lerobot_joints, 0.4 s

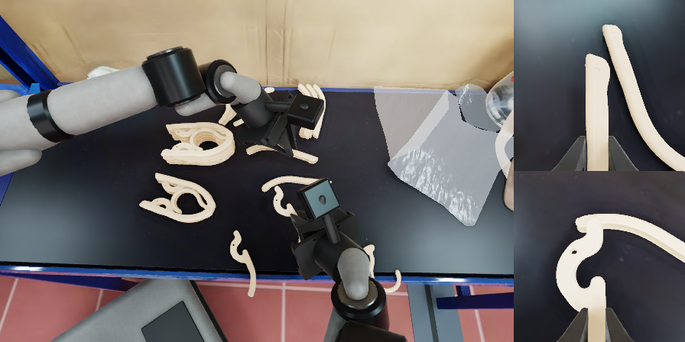R joints -28 28 -43 -80 10 12 -55, 487 7 43, 2 78 -63, 99 -8 -7, 9. L joints -12 24 -16 -101 -19 43 -62, 547 115 57, 30 -52 -80, -86 -50 0, 11. Camera 365 -80 550, 21 36 -91, 83 -56 -3
{"right_j1.pos": -28.3, "right_j2.pos": 27.6, "right_j3.pos": -43.0, "right_j4.pos": -80.5, "right_j5.pos": 10.2, "right_j6.pos": 11.5, "right_j7.pos": -54.6, "right_grip.pos": 10, "left_j1.pos": -12.2, "left_j2.pos": 23.8, "left_j3.pos": -15.8, "left_j4.pos": -101.1, "left_j5.pos": -19.1, "left_j6.pos": 43.2, "left_j7.pos": -62.1, "left_grip.pos": 13}

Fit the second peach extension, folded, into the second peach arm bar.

{"right_j1.pos": -25.3, "right_j2.pos": 37.8, "right_j3.pos": -39.3, "right_j4.pos": -93.0, "right_j5.pos": 29.5, "right_j6.pos": 17.1, "right_j7.pos": -55.4, "right_grip.pos": 0, "left_j1.pos": -4.6, "left_j2.pos": 26.7, "left_j3.pos": -5.7, "left_j4.pos": -112.8, "left_j5.pos": -8.3, "left_j6.pos": 36.6, "left_j7.pos": -65.3, "left_grip.pos": 0}
